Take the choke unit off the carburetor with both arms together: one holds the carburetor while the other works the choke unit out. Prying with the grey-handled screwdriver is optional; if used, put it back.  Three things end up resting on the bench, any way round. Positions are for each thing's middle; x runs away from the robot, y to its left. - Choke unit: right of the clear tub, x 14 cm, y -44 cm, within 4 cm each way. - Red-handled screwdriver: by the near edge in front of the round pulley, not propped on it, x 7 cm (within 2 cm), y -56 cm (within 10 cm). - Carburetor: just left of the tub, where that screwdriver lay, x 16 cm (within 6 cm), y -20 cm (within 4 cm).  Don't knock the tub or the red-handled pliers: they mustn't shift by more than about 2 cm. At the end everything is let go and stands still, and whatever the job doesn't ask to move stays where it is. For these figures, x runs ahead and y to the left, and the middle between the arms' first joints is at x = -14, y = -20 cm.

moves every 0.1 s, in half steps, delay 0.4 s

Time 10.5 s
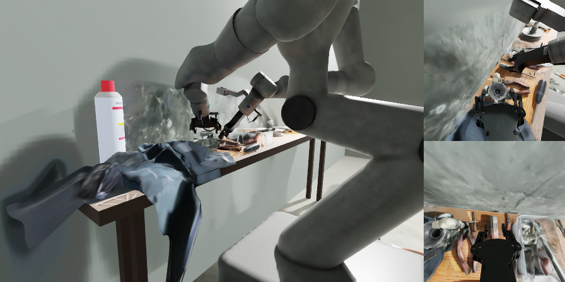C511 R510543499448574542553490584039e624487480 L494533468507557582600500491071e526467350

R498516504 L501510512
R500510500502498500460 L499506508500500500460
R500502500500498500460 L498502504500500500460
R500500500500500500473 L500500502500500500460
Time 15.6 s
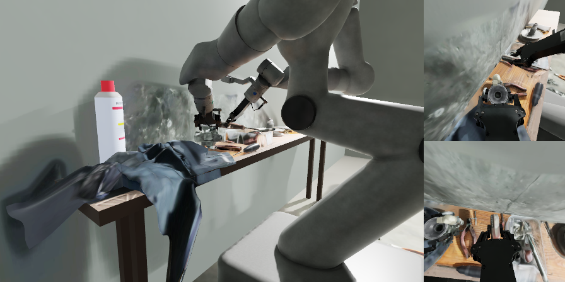C511 R514532499445574538546490588026e630485490 L496530469507558581600500492052e527466349

R527500513502482500490
R527500513502482500490
R527498513500482500490
R527500513500480500490
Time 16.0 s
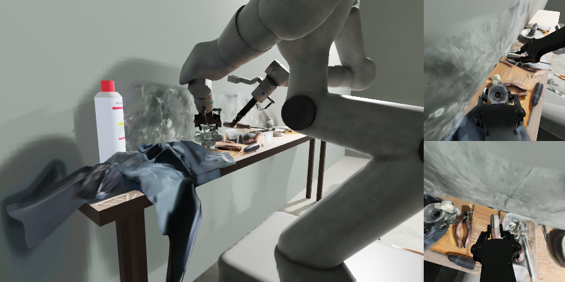C511 R520532501440574530534490594026e638481500 L496530469507558582600500492052e527466349

R527500513502480500490
R528498515502482500490e528458540
R526496516502482500490e526456538
R529500513502482500490
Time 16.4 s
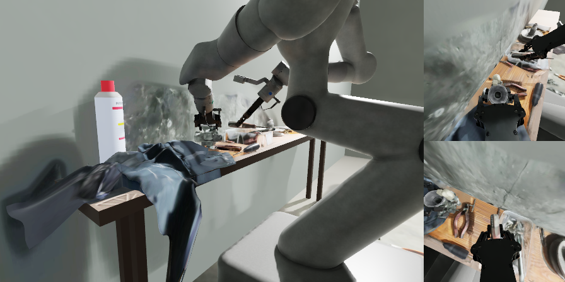C511 R526532503436574521521490597026e645474510 L496530469507558582600500492052e527466349

R528500515502482500490 L505500508500504500490
R528500515502482500490 L509500515500508500490
R528498515502484500490 L510502519500510500490
R530500515502484500490 L510502519500508500490
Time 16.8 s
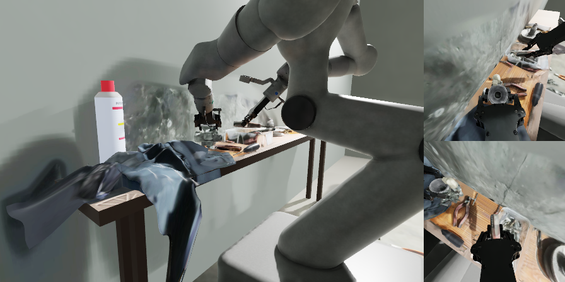C511 R531531505434574512507490599026e650465519 L496530469507558582600500492052e526466349

R527500513502484500490 L510502519500508500490
R528502515502484500490 L512502517500510500490
R528502515502484500490 L510504517500508500490
R530502517502484498490 L510502519500508500490
